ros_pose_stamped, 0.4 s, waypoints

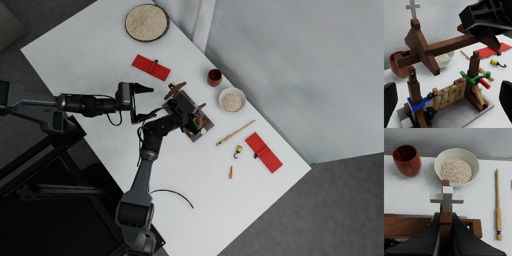R 459 -49 228, 74 2 -67, 2 -100 -1, 8. L 352 86 229, 82 -50 -29, -52 -85 1, 99. Camera 259 -277 1132, 16 20 -97, 77 -64 0
right_pose: {position: {x: 0.4593, y: -0.0492, z: 0.2284}, orientation: {x: -0.914, y: -0.009, z: -0.406, w: 0.009}}
right_gripper: {position: 0.0080}
left_pose: {position: {x: 0.3519, y: 0.0861, z: 0.2289}, orientation: {x: 0.773, y: -0.214, z: 0.573, w: 0.167}}
left_gripper: {position: 0.0993}

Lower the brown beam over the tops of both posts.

right_pose: {position: {x: 0.4680, y: -0.0538, z: 0.2181}, orientation: {x: -0.910, y: -0.013, z: -0.415, w: 0.001}}
right_gripper: {position: 0.0000}
left_pose: {position: {x: 0.3532, y: 0.0798, z: 0.2218}, orientation: {x: 0.765, y: -0.219, z: 0.583, w: 0.167}}
left_gripper: {position: 0.0998}
